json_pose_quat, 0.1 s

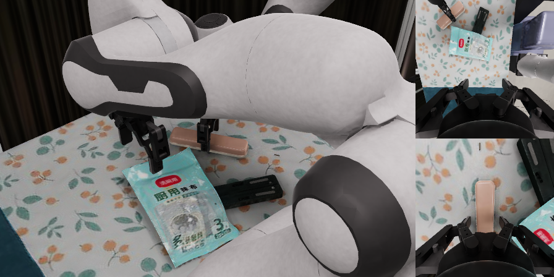R 532 -50 31, 0 0 -100, -60 80 0, 72. L 321 257 314, -3 -2 -100, -100 -3 3, 85. Camera -323 598 1010, 59 -44 -68, -60 -80 0
{"right": {"position": [0.532, -0.050, 0.031], "rotation": [0.001, 0.318, -0.948, -0.002], "gripper": 0.072}, "left": {"position": [0.321, 0.257, 0.314], "rotation": [0.017, 0.718, -0.696, -0.003], "gripper": 0.085}}

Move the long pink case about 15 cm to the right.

{"right": {"position": [0.533, -0.050, 0.031], "rotation": [0.001, 0.317, -0.948, -0.002]}}
